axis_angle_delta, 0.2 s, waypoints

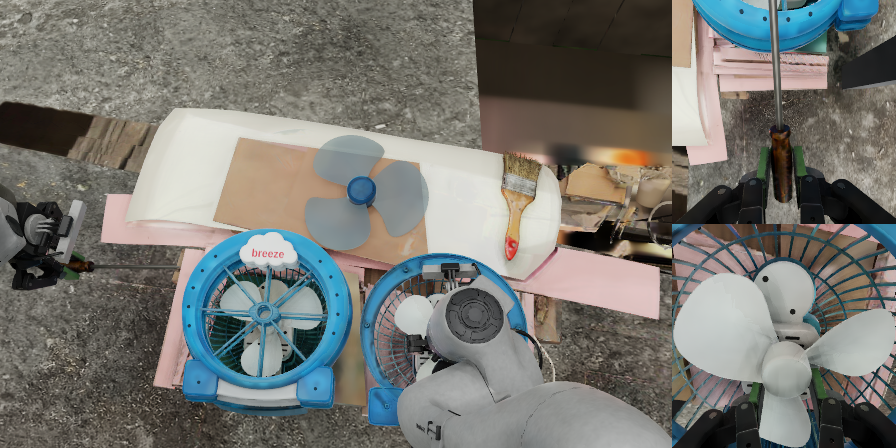R 368 -155 127, 13 -4 -99, 17 -98 6, 39. L 383 431 284, 0 -30 -95, -100 0 0, 19. Camera 78 -7 1261, 39 5 -92, 12 -99 0

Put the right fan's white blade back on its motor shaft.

right position: 0.3 0.1 -0.2; rotation: 0.47 0.88 -0.01 0.3; gripper: 5.9
left position: 0.0 0.0 0.0; gripper: 0.0
